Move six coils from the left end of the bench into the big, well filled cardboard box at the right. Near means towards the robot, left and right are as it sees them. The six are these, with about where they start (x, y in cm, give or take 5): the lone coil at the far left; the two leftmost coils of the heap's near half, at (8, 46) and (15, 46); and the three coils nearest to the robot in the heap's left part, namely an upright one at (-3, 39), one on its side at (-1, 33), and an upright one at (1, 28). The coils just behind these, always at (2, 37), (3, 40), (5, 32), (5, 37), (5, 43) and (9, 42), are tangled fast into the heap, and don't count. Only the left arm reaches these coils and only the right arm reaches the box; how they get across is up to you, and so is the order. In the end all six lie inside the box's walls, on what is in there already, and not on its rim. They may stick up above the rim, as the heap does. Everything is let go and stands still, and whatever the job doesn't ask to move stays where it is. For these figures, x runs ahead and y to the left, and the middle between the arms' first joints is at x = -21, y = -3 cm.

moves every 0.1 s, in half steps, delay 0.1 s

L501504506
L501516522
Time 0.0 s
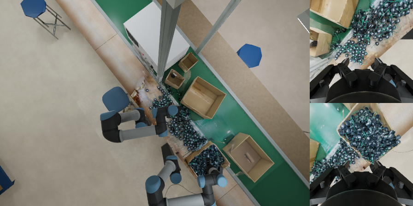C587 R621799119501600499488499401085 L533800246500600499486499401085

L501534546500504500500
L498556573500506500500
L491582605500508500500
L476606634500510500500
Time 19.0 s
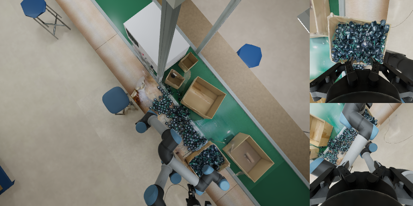C587 R556709113499600500489500401085 L633806107507600497424503435056

L497490508
L499494507
L500496504
hold
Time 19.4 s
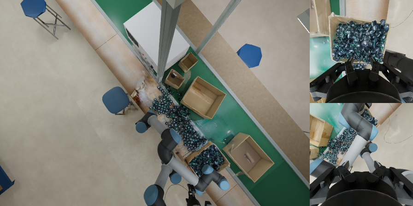C587 R556709113499600500489500401085 L633805109508600497425504434056

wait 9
L504502514500498500500
L512502556501496502500
L523500622501492502500
L528500705501486502500
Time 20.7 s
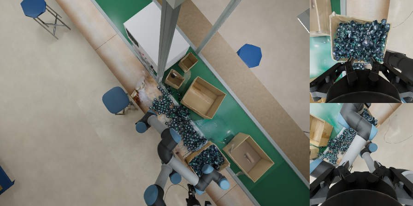C587 R556709113499600500489500401085 L634805112507600497425504434056

L525498790501480502500
L517498749501482502500
L498502809501478502500
L492500732501484502500
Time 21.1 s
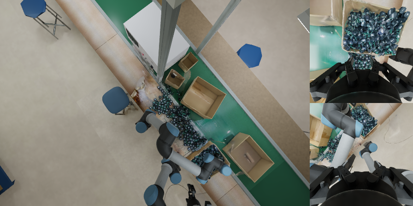C587 R556709113499600500489500401085 L637805142506600498430503428056

L466506800503480501500
L465504732501484502500
L429512805501478502500
L437510738501482502500
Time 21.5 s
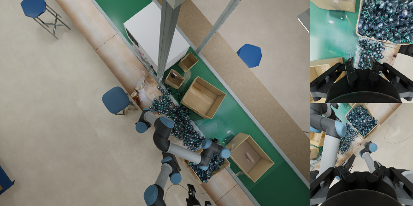C587 R556709113499600500489500401085 L634806174506600500436503423056

L390518808501476502500
L408514736501482502500
L352526797501476502500
L378522728501482502500
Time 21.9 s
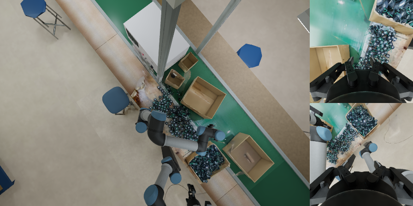C587 R556709113499600500489500401085 L624808207504600501443503418056

L314534776501474502500
L350528710501480502500
L285542746501474502500
L328534682501480502500
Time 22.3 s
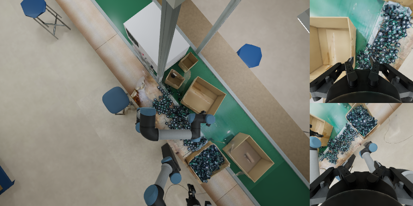C587 R556709113499600500489500401085 L605812237503600501451503413056

L265548707499476503500
L314538651498482501500
L256554664499476503500
L310542618498482501500
